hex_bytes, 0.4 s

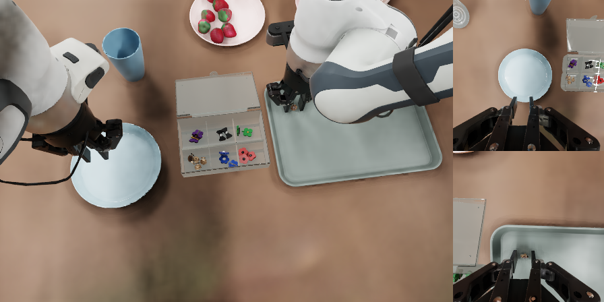R 143 733 394, 0 100 0, 99 0 16, 30. L -228 589 227, 0 100 0, 99 0 15, 27. Camera 750, -1 93 36, 100 1 0

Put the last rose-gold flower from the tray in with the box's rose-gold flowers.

800800800801801813FFE800800800800800800B0C
